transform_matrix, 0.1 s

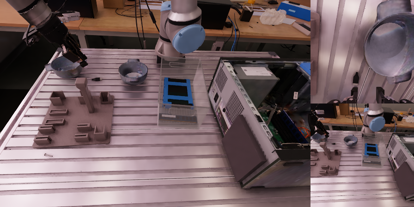R 177 -365 91, -16 39 -90, -96 -27 5, 36. Camera 760 -126 466, -68 6 -73, 4 100 5
matrix: 0.220 -0.963 -0.158 0.177 -0.879 -0.266 0.395 -0.365 -0.422 0.053 -0.905 0.091; gripper: 0.036

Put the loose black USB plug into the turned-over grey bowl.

matrix: 0.206 -0.977 -0.056 0.183 -0.965 -0.213 0.154 -0.340 -0.163 0.023 -0.986 0.084
